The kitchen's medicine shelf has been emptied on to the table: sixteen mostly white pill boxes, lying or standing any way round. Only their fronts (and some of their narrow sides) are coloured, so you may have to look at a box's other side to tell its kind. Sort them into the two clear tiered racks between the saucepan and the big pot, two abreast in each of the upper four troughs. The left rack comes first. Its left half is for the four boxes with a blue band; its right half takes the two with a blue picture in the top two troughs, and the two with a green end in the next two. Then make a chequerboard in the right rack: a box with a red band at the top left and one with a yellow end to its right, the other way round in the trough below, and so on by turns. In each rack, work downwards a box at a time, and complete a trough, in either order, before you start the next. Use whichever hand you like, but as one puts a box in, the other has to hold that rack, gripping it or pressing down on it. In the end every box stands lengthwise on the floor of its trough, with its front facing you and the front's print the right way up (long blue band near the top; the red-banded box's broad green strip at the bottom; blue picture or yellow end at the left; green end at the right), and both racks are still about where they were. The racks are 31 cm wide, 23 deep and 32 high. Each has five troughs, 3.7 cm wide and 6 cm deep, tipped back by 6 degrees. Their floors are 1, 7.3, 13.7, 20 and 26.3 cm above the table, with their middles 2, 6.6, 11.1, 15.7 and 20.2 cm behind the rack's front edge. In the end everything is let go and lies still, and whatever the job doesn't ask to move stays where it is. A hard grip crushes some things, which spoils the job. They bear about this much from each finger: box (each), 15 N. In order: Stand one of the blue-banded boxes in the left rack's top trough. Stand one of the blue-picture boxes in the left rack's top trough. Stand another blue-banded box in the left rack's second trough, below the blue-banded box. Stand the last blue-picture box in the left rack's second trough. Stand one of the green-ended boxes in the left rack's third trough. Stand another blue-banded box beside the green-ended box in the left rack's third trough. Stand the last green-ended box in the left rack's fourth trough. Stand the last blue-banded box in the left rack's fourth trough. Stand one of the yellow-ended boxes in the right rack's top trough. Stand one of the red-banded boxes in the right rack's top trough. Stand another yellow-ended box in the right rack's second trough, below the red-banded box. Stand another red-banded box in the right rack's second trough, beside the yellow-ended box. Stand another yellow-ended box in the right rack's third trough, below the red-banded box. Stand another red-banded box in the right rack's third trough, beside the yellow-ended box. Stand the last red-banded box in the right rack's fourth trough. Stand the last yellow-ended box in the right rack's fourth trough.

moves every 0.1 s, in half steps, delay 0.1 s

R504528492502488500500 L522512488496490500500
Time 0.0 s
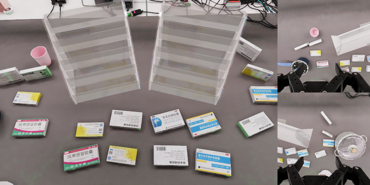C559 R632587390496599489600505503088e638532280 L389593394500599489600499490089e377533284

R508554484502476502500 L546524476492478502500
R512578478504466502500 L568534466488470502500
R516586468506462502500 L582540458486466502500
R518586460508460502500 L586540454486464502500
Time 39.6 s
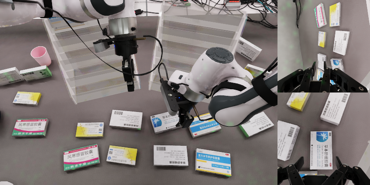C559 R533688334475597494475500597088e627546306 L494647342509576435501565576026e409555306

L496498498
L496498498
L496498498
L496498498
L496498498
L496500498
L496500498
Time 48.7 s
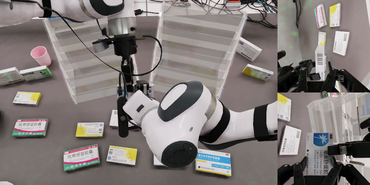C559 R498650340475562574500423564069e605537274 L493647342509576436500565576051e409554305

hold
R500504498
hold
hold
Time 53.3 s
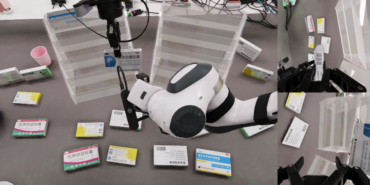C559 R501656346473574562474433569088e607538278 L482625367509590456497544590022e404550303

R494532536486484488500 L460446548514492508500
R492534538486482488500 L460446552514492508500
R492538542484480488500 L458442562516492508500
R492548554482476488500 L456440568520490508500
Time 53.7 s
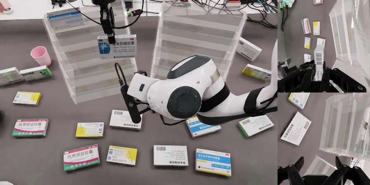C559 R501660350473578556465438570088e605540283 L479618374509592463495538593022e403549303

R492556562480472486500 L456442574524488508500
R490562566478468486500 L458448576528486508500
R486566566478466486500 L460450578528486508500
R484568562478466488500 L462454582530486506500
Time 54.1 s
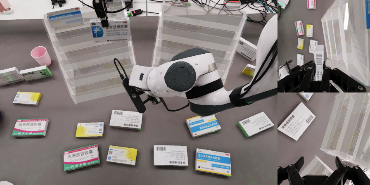C559 R502670360474586544448449569088e603546294 L473609387507597477489524597022e402549303

R482568560478464490500 L464456584532486506500
R480568550478464492500 L464460588532486506500
R482566542478466492500 L466462586532486504500
R484546528484476496500 L474472560522488504500
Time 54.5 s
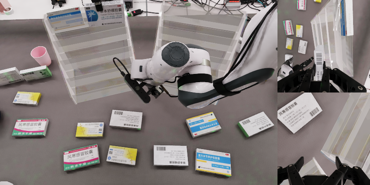C559 R502680368474592530433460562088e604555306 L468603400507600493484508598022e402549303

R484532516488482498500 L476476554520490504500
R486522506490488498500 L476480552520490504500
R490516500492490498500 L478482554520490504500
R492508498492492498500 L482486542516492502500
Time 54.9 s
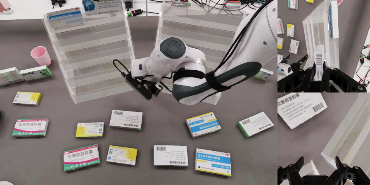C559 R500686370473593524427464558088e605561313 L465600408506600503481499598022e401549304

R496500500494494498500 L482492534514492502500
R498496500494498500500 L484498532512492502500
R498494502 L484502528512492504500
R500494500 L484508524510492504500
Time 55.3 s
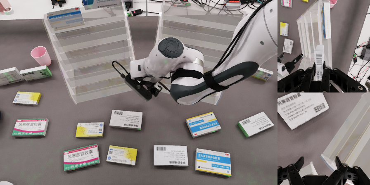C559 R500687370473593523426464557088e605562314 L464599413506599508480493598022e401549304

R500494500 L484510522510492504500
R500494500 L486512520510492502500
L484510520510492502500
L484508516508494502500
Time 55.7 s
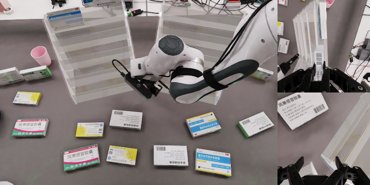C559 R500686370473594521426465558088e605562314 L463600416506599512478489597022e401549304

L484506508506494504500
L486502502504494504500
L488502500504494504500
L490502500504496502500
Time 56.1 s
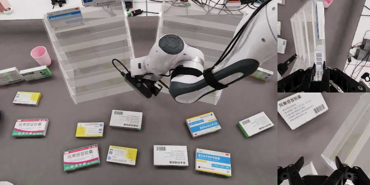C559 R500686370473594521426466558088e606562314 L462601418505599513478488597022e401549304

L490502498504496502500
L490500496
L492498492
L494496494
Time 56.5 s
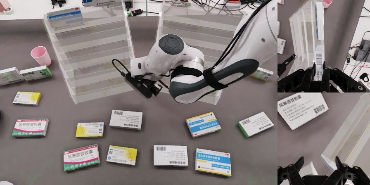C559 R500686370473594521426466558088e606562314 L462601418504599515476486596022e400548303

L496496496
hold
hold
L502504502
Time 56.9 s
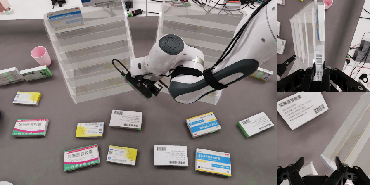C559 R500686370473594521426466558088e606562314 L461600417504599515476486596022e400547302

L504504502
L504502502
hold
hold
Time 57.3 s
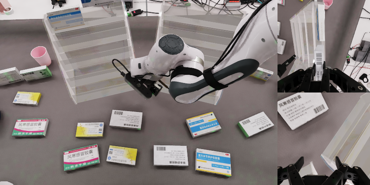C559 R500687370473594521426466558088e605562314 L461601417504599515476486596022e400547302

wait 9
R500506500
R500510498
R500514500
R500518500
R500518502
R498518502
R496518504 L498512500496500500500
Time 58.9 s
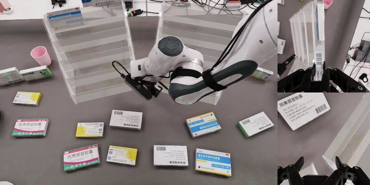C559 R500688369473594520426466558088e605563315 L461601418504599516476486596022e400547302

R496522504 L498526500494500498500
R498522502 L498538500490500496500
R498522502 L496544500488500496500
R500522500 L496546500488500494500
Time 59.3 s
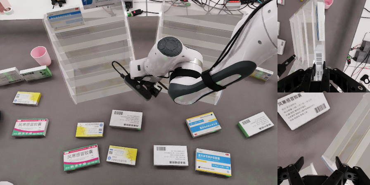C559 R500689370473594521426466557088e604563315 L461605418503599514476488596022e401548304

R500522500 L500544498486500490500
R500522500 L502528496488502490500
R500522500 L502524496490502490500
R502522498 L504520496492504490500
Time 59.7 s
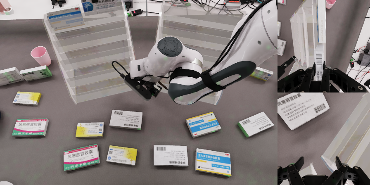C559 R499689370473594521426465557088e604563315 L460612418503599510475492596022e401550306

R502522498 L506520494494504490500
R504522498 L506516494494504490500
R504522498 L504516494494504490500
R504522498 L504518494496504492500
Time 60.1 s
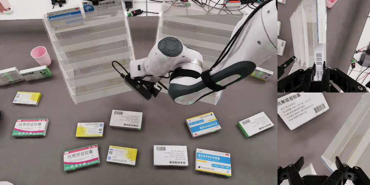C559 R499689370473594521426465557088e604563315 L461614419504600509475493596022e402551306

R504520498 L502520494496504492500
R504522498 L502522492496504492500
R504522498 L500520490496504492500
R504520498 L500514490496504492500
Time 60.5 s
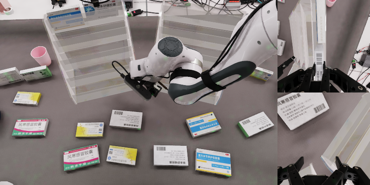C559 R499689370472594521426465557088e604563315 L461616419504600509475493596022e402552307

R504520498 L500508488496504492500
R504522498 L500504488496504492500
R504522498 L500502488496504492500
R504520498 L500502488496504492500
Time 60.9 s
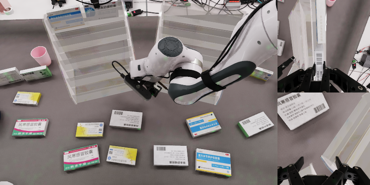C559 R499689370472594521426465557088e604563315 L461617419504600508475493597022e402552307

R504520498 L498502488496502492500
R504520498 L496500490496502496500
R504522498 L496496490
R504522498 L498494492
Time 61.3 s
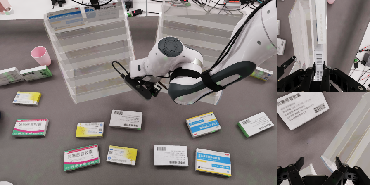C559 R499689370472594521426465557088e604563315 L461618419507600507476495597022e401551307

R504522498 L500494492
R504520498 L500498494
R504520498
R504522498
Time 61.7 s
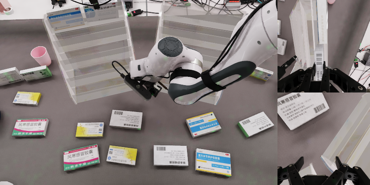C559 R499689370472594521426465557088e604563315 L461617418508599507476495597022e400550306

R504520498
R504520498
R504520498
R504522498
R504522498 L500500500500500500507
R504522498 L500500502500500500507
R504520498 L500500502500500500506
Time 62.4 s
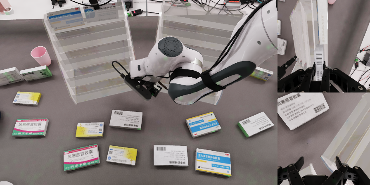C559 R499689370472594521426465557088e604563315 L461617418508600506476496597029e400550306

R504522498
R504522498
R504520498
R504520498
R504520498
R504522498
R504522498
R504520498
R504520498
R504522498 L502472490498500500500
R504522498 L504444478494502500500
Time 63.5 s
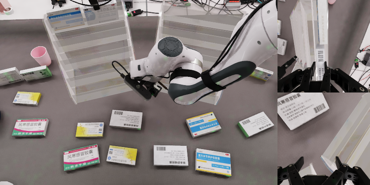C559 R499689370472594521426465557088e604563315 L461617417508600506476496597029e400550306

R504520498 L504440476
R504520498 L506454484
R504520498 L506476492
R504522498 L506492494
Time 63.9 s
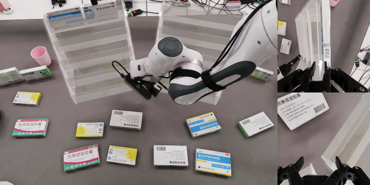C559 R499689370472594521426465557088e604563315 L461610415508600504477498597029e400550306

R504522498 L504500496
R504520498 L504500496
R504522498 L504500498
R506492494498508500500 L504500498
R510462492494516500500
R510460492494516500500
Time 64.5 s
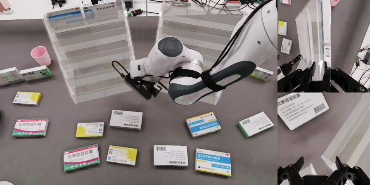C559 R499689370473594521427466559088e604563314 L461610415508600503477498597029e400550306

R518454486492528500500
R528456480490540502500
R538462472488550502500 L510508474494502500500
R546468464486552500500 L520514448486504500500
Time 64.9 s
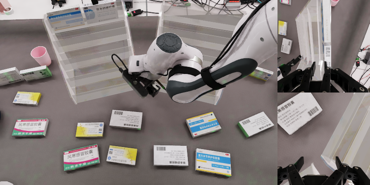C559 R499685369474594520438468572088e605561313 L462610414508600503477499597029e401550306

R550474460486554500500 L530524426480506500500
R552476460488554498500 L534532418478506498500
R554478462488556498500 L534538416478506498500
R554478462488556498500 L530542416478506498500
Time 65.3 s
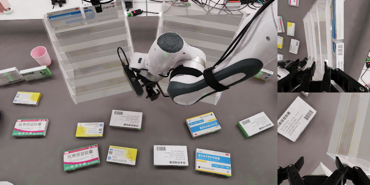C559 R503684364478596519460474588088e605557309 L467614403508599492481510598029e402550305

R554478462490556500500 L528542414478504498500
R556480464490556500500 L526540414478504498500
R556482464490556500500 L526540414478504500500
R556482464492556498500 L524540412478506500500
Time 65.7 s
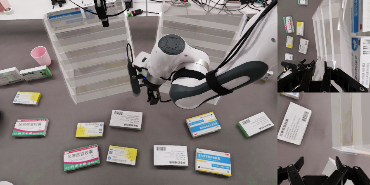C559 R507683361481597518483479596088e605554306 L472620393509598481485520597029e403550305

R554482464492558498500 L526540414478506498500
R554482462492558498500 L526540414478504498500
R554482462492558500500 L526542416478504498500
R554482464494556500500 L526542416478504498500
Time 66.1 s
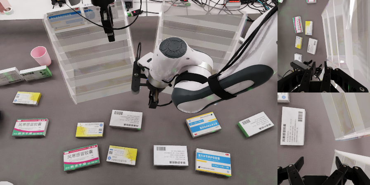C559 R512683356486598517514485598088e605550301 L478627379509594468489533594029e404550304

R556482466494556498500 L526542418478506498500
R556482466494558498500 L526544418478506498500
R556482464494558498500 L528546420478506496500
R554482464496558498500 L530548422478506496500
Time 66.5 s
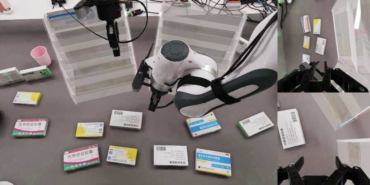C559 R517683352490598516540490591088e605548297 L483633366509590457492544590029e405550303

R556482466496558498500 L530550424478506496500
R556482466496558498500 L530550424478506496500
R556482466498558500500 L532550424478506496500
R556484468498558500500 L532550422478506496500
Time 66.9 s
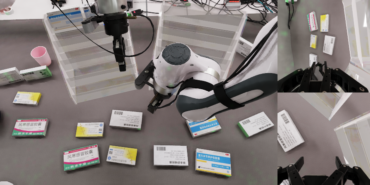C559 R521684348495599515564492576088e605545294 L488639355509584446497554584029e407551304

R558484466498558500500 L532550422476506496500
R558484466498558498500 L532550422476504496500
R558482468498558498500 L520536448484502498500
R556482468500558498500 L510524472492502500500
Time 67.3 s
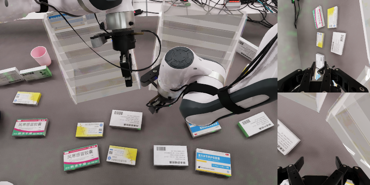C559 R526684344499599514583493555088e605543291 L493646343508577437500564577029e409554305

R556482468500556498500 L502510492
R556482468500556498500
R558484468502558498500
R558484470502558498500
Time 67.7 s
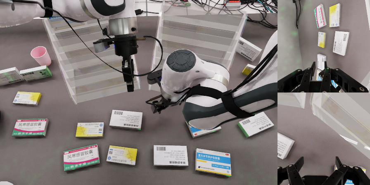C559 R531684341503599513595493530088e606542288 L493647342508576436500564577029e410554305

R558484470502558498500
R558484470502558498500
R558482472504558498500
R560482472504558498500
